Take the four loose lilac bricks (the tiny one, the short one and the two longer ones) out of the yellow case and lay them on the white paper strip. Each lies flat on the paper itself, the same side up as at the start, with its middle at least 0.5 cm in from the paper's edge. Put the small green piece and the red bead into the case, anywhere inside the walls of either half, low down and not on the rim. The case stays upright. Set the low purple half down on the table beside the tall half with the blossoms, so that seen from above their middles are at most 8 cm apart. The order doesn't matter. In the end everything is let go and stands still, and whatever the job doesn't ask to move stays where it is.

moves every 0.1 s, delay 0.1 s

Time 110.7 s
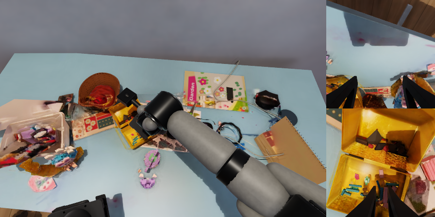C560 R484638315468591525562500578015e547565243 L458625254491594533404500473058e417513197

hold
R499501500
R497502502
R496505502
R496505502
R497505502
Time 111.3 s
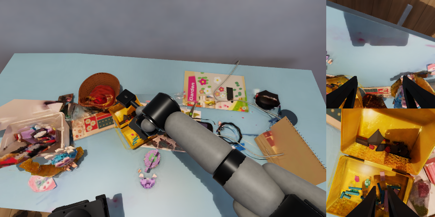C560 R483640315469592525562500579015e546565243 L458625254491594533404500473058e417513197

R498503502
R499503501
R498503502
R498504502
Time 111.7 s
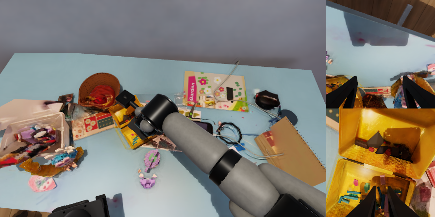C560 R482641315469592525562500579015e544564243 L458625254491594533404500473058e417513197

R498504501
R498503501
R498503502
R498504502
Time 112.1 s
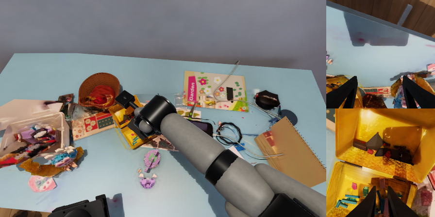C560 R482643316469592525562499579015e542564243 L458625254491594533404500473058e417513197

R498503501
R497503501
R498503502
R499503501
